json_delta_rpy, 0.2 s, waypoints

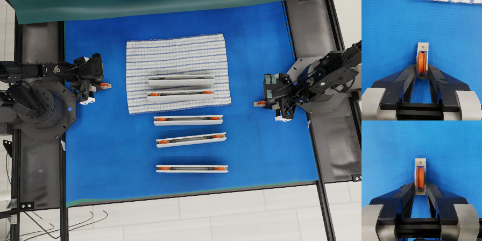R -48 -293 14, 4 41 -91, 100 -10 0, 13. L 75 287 14, 3 -41 -91, -100 -6 0, 13. Camera -284 25 959, 21 -1 -98, -10 -100 -1

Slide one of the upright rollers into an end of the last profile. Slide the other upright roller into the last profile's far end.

{"right": {"position": {"x": 1.1, "y": -2.3, "z": -1.0}, "rotation": {"roll": -0.4, "pitch": 0.1, "yaw": -0.1}, "grip": 0.00}, "left": {"position": {"x": -1.9, "y": 3.6, "z": -2.7}, "rotation": {"roll": 0.6, "pitch": 0.4, "yaw": -0.3}, "grip": 0.00}}
